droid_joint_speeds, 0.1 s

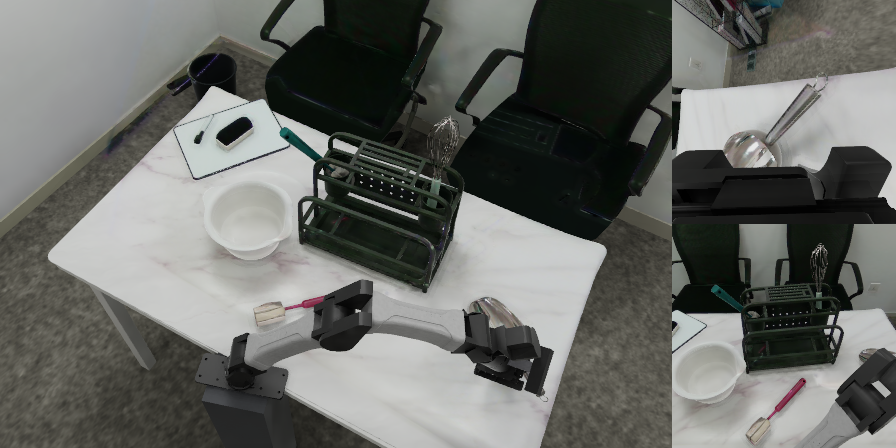R joints -81 137 118 -40 -12 28, 137 -537 44, 28 -46 -84, -90 18 -40, 46. Camera -473 -314 1302, 58 12 -81, 21 -98 0

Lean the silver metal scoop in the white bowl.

[-0.10, -0.19, 0.05, -0.25, -0.08, 0.11, 0.38]
